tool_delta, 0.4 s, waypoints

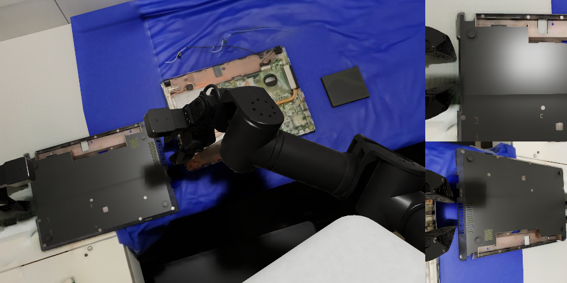R -100 956 220, -47 88 -12, -27 -1 96, 38. L -445 1004 121, 15 99 4, 26 0 -96, 38. Camera 1020, 0 97 24, 100 0 0

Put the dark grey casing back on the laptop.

R482497543501500501499 L501500500500501500499
